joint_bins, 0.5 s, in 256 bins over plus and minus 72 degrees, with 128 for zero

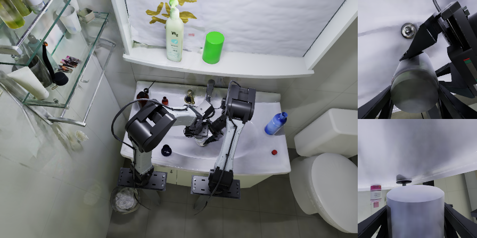R joints -9 142 78 -73 -36 35, 249 -99 69, -49 67 -56, -83 -55 8, 62. L joints -41 101 53 -27 7 -39, 242 -78 126, 11 -25 -96, -7 -97 24, 56. Camera -174 -3 1031, 48 3 -88, 10 -100 2

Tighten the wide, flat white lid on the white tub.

128 128 128 128 128 128 53 128 128 128 128 129 135 137
